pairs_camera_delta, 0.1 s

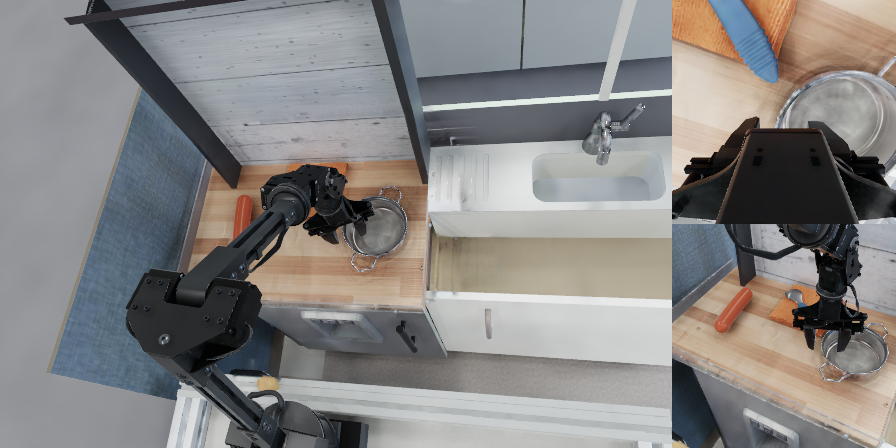R 16 10 789, 28 40 87, 94 -31 -15, 36. Camera 733, -27 -41 -87

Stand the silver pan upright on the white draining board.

position x=+2 y=+4 z=+8 rotation rx=-1.1 ry=-0.2 rz=+0.4 grip=-1
